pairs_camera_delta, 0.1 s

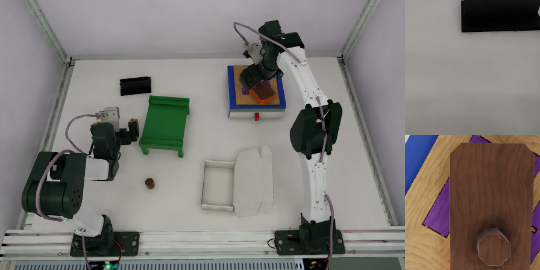R 188 -191 1035, -14 20 97, 86 -46 22, 84. L -293 -41 1046, -7 -59 81, 100 -9 2, 93. Camera 954, -1 -50 -87

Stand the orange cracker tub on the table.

R: position x=+7 y=+1 z=+19 rotation rx=-0.4 ry=-0.6 rz=+0.4 grip=-1 | L: position x=+0 y=+0 z=+0
